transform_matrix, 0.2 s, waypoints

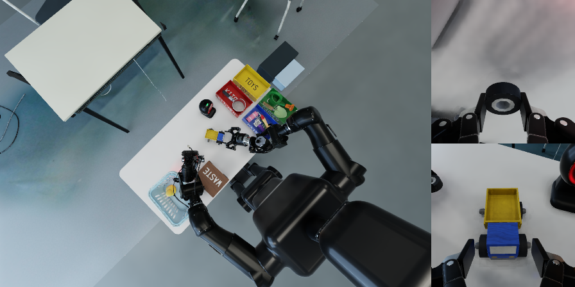R 438 -67 96, 66 38 -65, 50 -87 0, 71. L 493 153 57, 24 -24 -94, 72 70 1, 41. Camera 385 66 1047, 7 -7 -100, -71 -71 0
right matrix: 0.561 0.501 0.659 0.438 0.323 -0.866 0.383 -0.067 0.762 -0.002 -0.648 0.096; gripper: 0.071
left matrix: -0.655 0.716 0.242 0.493 0.674 0.698 -0.241 0.153 -0.342 0.005 -0.940 0.057; gripper: 0.041

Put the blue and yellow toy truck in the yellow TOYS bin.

right matrix: 0.559 0.503 0.660 0.440 0.325 -0.865 0.383 -0.066 0.763 0.000 -0.646 0.097; gripper: 0.072
left matrix: -0.658 0.715 0.237 0.493 0.670 0.699 -0.249 0.154 -0.343 -0.005 -0.939 0.057; gripper: 0.000
